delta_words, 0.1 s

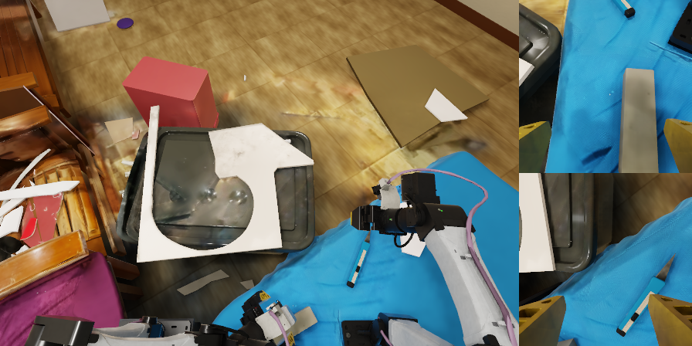R 287 712 230, -29 91 29, 95 31 -1, 66. L 35 778 -4, 60 70 39, 55 -1 -84, 92. Camera 878, -1 88 47, 100 1 0

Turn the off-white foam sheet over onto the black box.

R right 0 tipaway 0 open 1 L left 57 away 68 tipnear 5 ccw 8 tipleft 4 close 9
